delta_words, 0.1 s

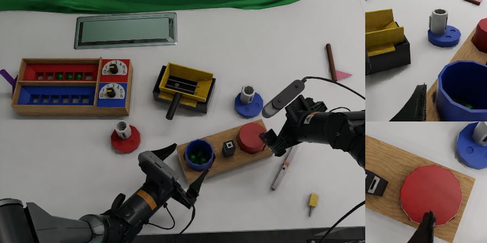R 186 730 299, -30 87 39, 76 -2 65, 83. L -15 756 227, 62 33 71, 76 -1 -66, 86. Camera 858, -3 92 39, 100 4 0

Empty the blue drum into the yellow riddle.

R right 0 tipaway 0 open 1 L down 4 away 1 tipleft 1 open 1
